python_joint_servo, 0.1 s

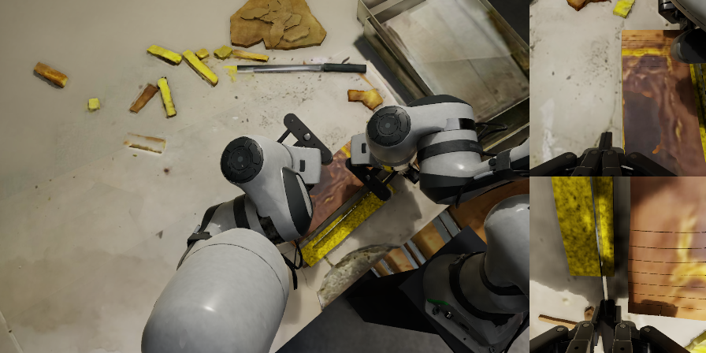R joints 81 -26 -97 -163 -76 129 -39, 284 -396 28, -12 -35 -93, 99 3 -14, 17. L joints -26 26 -22 -124 -27 165 68, 416 -181 86, 1 -42 -91, -100 -5 1, 0. Camera 233 58 943, 24 -19 -95, -61 -79 0
right.servo_j([1.414, -0.460, -1.685, -2.837, -1.333, 2.259, -0.686])
right.gripper.move(0.017)
left.servo_j([-0.455, 0.449, -0.380, -2.166, -0.471, 2.871, 1.179])
left.gripper.move(0.000)

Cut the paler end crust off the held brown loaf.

right.servo_j([1.413, -0.424, -1.664, -2.834, -1.342, 2.214, -0.681])
right.gripper.move(0.000)
